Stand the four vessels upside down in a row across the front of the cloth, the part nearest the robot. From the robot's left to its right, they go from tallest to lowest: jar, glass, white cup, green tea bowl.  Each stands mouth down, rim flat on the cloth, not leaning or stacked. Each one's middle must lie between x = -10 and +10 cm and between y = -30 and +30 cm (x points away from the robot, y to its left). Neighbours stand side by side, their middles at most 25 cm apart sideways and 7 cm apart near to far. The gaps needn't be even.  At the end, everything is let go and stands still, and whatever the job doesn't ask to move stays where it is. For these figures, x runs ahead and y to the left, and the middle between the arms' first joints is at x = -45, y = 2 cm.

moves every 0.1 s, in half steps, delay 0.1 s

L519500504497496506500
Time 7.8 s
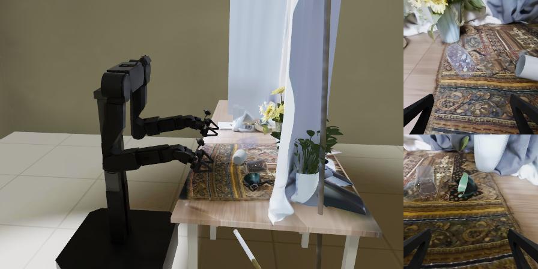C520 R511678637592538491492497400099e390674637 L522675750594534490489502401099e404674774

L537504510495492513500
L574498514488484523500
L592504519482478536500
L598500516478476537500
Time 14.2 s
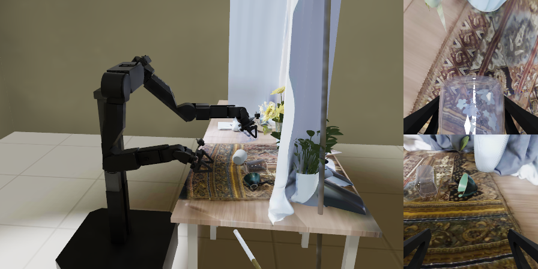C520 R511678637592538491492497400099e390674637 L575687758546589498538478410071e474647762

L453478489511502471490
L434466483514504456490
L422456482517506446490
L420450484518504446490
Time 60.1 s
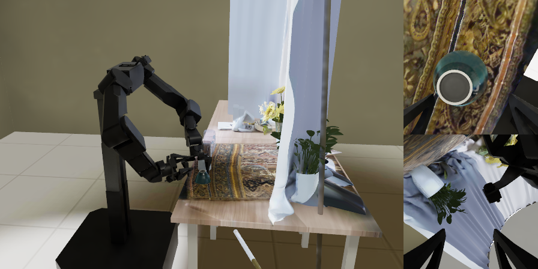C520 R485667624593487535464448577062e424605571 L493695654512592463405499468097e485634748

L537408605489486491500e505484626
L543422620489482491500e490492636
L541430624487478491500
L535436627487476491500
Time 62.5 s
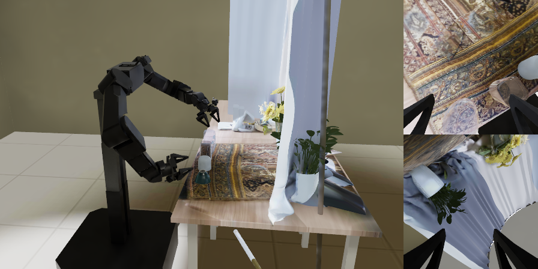C520 R485667624593487535464448577062e424605571 L516658734552577462439502421097e459621822

L502494500
hold
hold
hold
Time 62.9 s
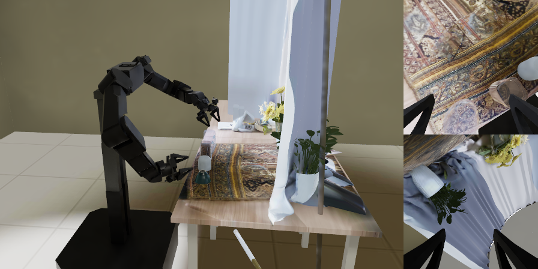C520 R485667624593487535464448577062e424605571 L516658734553576462439502421097e459620822

hold
hold
hold
hold
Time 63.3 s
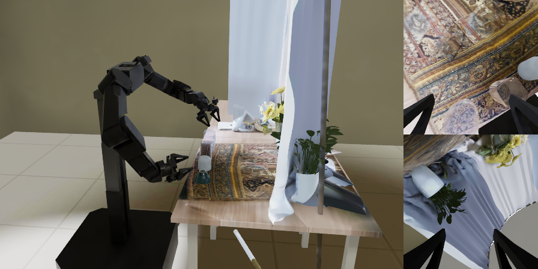C520 R485667624593487535464448577062e424605571 L516658734552576462439502421097e459620822

hold
hold
hold
hold
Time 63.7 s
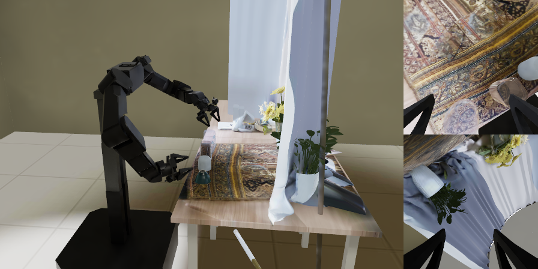C520 R485667624593487535464448577062e424605571 L516658734552576462439502421097e459620822

hold
hold
hold
hold
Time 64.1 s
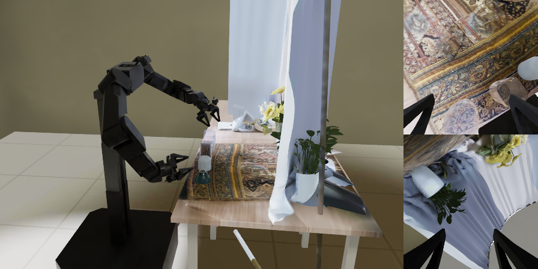C520 R485667624593487535464448577062e424605571 L516658734552576462439502421097e459620822

done
